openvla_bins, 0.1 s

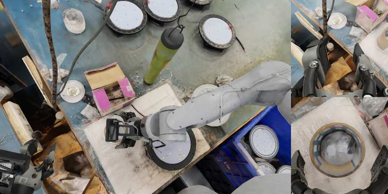R -110 126 693, -78 19 60, -1 -96 28, 120. L -286 137 527, 10 -73 67, 96 24 12, 39. Camera 748, 19 -28 -94

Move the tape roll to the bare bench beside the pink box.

128 128 128 128 129 128 240 128 128 128 128 128 128 81
